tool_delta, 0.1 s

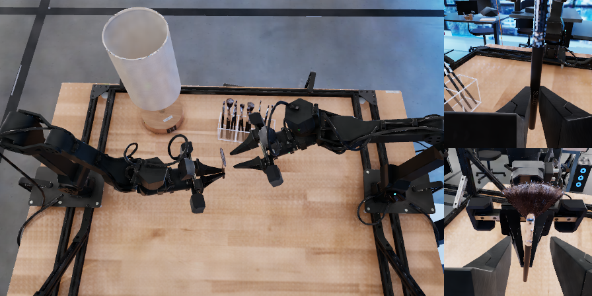R 42 761 326, -92 34 -21, -23 -1 97, 29. L 1 832 317, 96 17 23, 23 0 -97, 6. Camera 1025, 1 91 42, 100 -1 0

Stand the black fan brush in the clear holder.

R501500508500500500501 L500500500500500500494
